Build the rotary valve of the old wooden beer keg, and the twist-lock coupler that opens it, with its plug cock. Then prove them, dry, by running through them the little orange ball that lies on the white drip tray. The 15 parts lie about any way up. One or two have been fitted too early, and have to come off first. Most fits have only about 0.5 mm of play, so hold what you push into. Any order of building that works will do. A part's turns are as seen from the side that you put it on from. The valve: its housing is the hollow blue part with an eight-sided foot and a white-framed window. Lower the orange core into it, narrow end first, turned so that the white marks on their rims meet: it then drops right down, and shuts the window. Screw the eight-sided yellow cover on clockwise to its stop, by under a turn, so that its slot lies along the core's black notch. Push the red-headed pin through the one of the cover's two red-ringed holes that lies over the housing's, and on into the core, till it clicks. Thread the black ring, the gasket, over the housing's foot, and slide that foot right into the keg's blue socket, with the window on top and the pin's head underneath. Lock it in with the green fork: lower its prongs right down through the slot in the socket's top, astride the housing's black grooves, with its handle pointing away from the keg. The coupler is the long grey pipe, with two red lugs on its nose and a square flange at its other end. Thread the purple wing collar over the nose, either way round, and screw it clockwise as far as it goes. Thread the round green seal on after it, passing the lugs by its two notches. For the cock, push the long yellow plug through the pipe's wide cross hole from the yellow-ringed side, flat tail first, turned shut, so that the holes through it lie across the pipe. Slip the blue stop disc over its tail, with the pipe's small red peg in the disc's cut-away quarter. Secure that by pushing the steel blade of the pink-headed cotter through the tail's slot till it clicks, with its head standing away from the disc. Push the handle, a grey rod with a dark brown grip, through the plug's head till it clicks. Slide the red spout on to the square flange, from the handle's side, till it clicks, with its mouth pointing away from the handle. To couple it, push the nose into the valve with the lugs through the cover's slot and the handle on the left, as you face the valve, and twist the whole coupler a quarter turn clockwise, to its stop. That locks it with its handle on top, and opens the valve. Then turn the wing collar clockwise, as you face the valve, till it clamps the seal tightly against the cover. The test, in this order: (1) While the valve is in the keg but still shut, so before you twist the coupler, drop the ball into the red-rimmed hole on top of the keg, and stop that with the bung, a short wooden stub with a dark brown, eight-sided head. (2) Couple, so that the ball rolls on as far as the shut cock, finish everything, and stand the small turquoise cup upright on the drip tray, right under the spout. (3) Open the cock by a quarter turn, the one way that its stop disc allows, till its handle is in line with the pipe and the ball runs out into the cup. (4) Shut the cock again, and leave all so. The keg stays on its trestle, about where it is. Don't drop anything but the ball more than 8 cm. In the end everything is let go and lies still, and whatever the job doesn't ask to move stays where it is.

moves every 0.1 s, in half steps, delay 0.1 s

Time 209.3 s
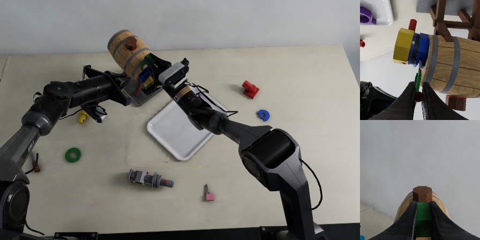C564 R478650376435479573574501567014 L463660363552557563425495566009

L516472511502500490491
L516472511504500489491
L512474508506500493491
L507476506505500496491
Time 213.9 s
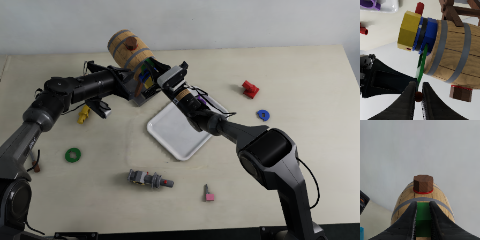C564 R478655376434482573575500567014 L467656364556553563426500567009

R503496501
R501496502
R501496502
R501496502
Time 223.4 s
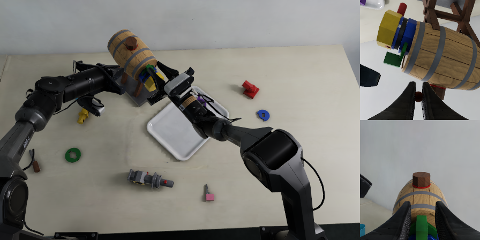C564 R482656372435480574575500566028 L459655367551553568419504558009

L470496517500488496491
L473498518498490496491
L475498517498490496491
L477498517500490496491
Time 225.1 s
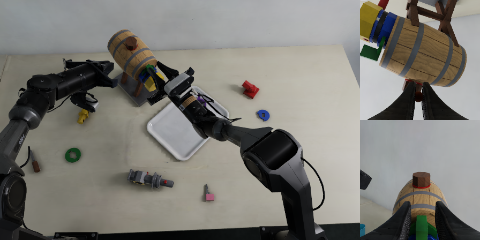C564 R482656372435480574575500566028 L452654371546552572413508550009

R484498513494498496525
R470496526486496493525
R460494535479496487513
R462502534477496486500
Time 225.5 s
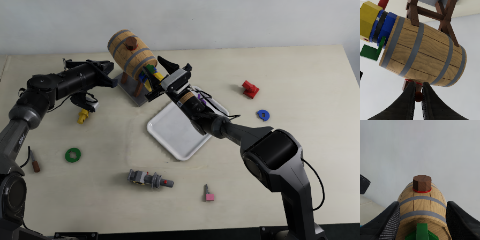C564 R480654375434483573575500567052 L452654371546552572413508550009

R469506529478498485500
R475508522482498488500
R477504527478500485500
R474498535472502481500
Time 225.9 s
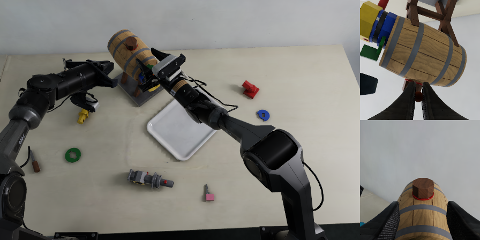C564 R475652379433494574574500567053 L452654371546552572413508550009

R481504526478504484500
R490510513484502489500
R494518502491500495500
R495518498493500499500
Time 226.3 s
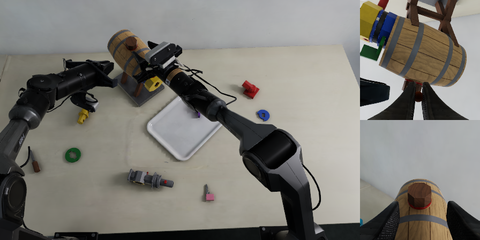C564 R473650383434506575575501566053 L452654371546552572413508550009

R496514500
R496514500
R495512498
R495506498
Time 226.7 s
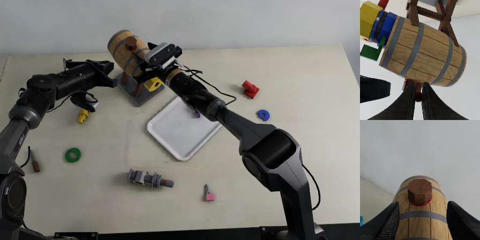C564 R473652383434507575575501566053 L452654371546552572413508550009

hold
hold
hold
hold
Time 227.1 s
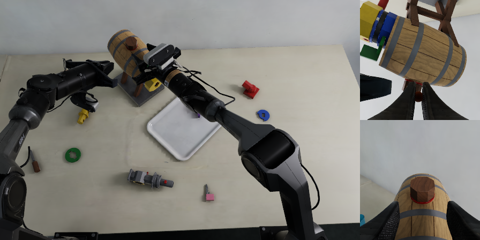C564 R472652383434508574575502567053 L452654371546552572413508550009

hold
L513506479498506501491
L526512458494512501491
L540520437491520504491
L552520423489526505491
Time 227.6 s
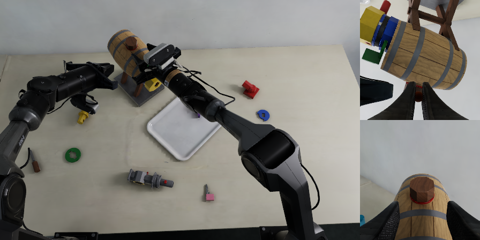C564 R472652383434508574575502566053 L452656369546553571414508550009

L553516427491526504491
L556520428488528503491
L552522434488526503491
L549524437488524503491
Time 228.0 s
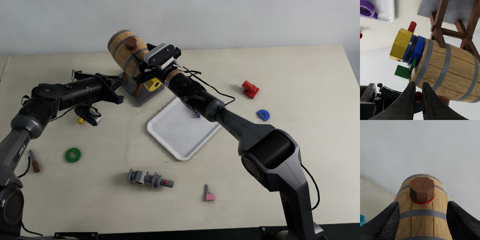C564 R472652383434508574575502566053 L459659359553558561421509560009

L538516451492518501491
L532514458492516501491
L529514461492514501491
L527514462491514499491
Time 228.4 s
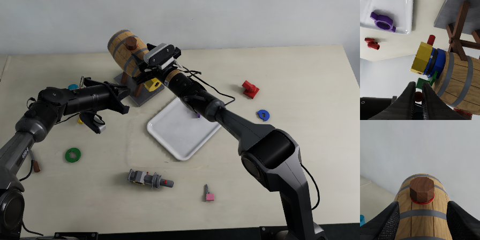C564 R472652383434508574575502566053 L464662354557562555426510566009

L526514465491514499491
L523512468493512499491
L521512469494510501491
L520512472494510501491
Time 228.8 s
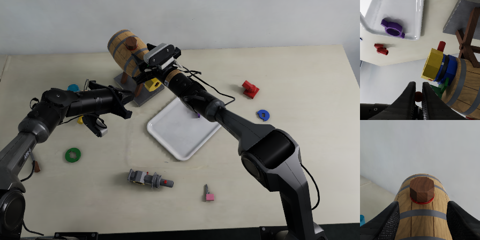C564 R472652383434508574575502566053 L467664350559564549430511570009

L520512472494510501491
L519510472493510499491
L514508477495508498491
L511508480495506498491
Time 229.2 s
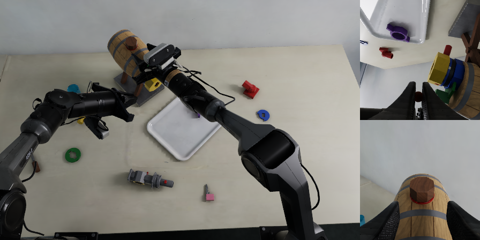C564 R472652383434508574575502566053 L468665349560565547432512572009

L510506483496504500491
L508506483
L508506483
L507504486
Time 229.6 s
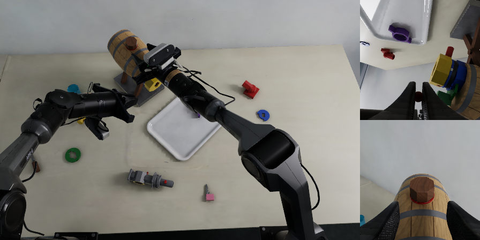C564 R472652383434508574575502566053 L469665348561565545432512573009

L508502488
L505500491
L502498495
hold
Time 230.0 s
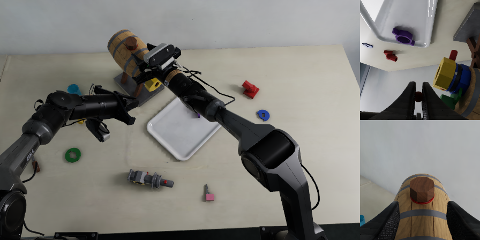C564 R472652383434508574575502566053 L470666346561566544433514573009

hold
hold
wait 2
R488500514
R477500527
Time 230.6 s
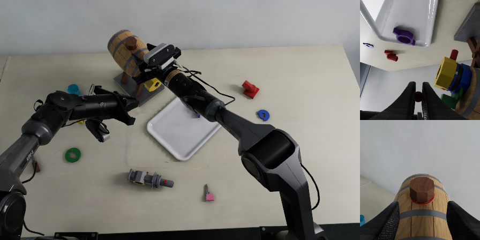C564 R472652383434508574575502566053 L470666346562566544433514573009

R480502524
R479506522
R478506520
R476504521
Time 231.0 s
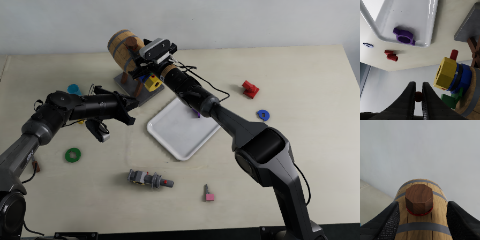C564 R469652388434507575575503566053 L470666346562566544433514573009

R479504518
R481504512
R488504507
R489504505
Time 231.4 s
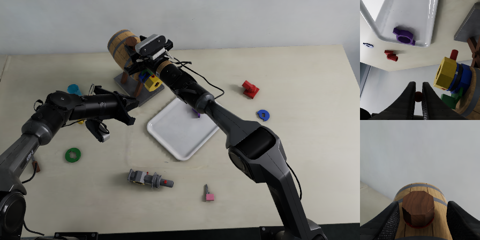C564 R466653392434507575575503566053 L470666346562566544433514573009

R488502507
R486502508
R484502509
R489502505
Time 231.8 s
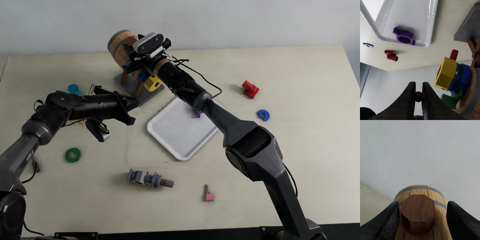C564 R464653393434507575575503566053 L470666346562566544433514573009

R494502501
R497502499502500499467
R497500499502500499467
R497500499502500499481
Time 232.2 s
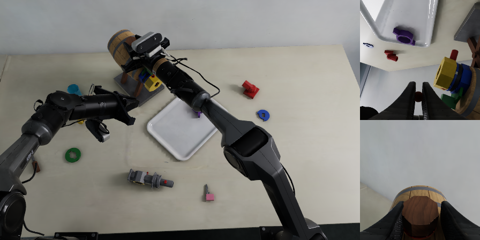C564 R463653394434508575575503566036 L470666346562566544433514573009

R503502501502500499488
R503500501502500499488
R503500501502500499488
hold
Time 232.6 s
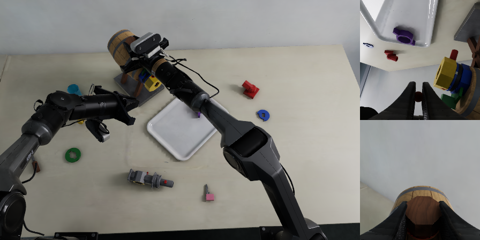C564 R463653393434508575575502566033 L470666346562566544433514573009

hold
hold
hold
hold
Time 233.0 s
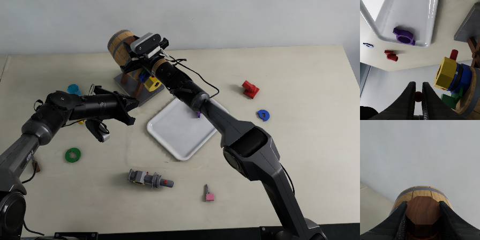C564 R463653393434507575575502566033 L470666346562566544433514573009

hold
R503494501
R504488500
R504478498
R506468498
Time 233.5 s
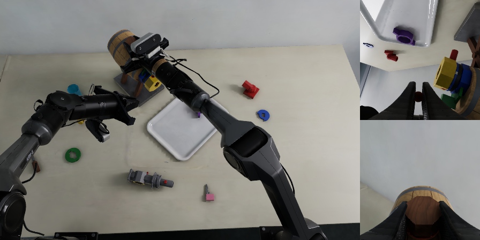C564 R463653393434507575575502566032 L470666346562566544433514573009

R512456493 L499498503507506506491
R516444487 L501496506512512512491
R533432466499502498490 L500494511517518519491
R545422448499500498490 L499492513519522520491
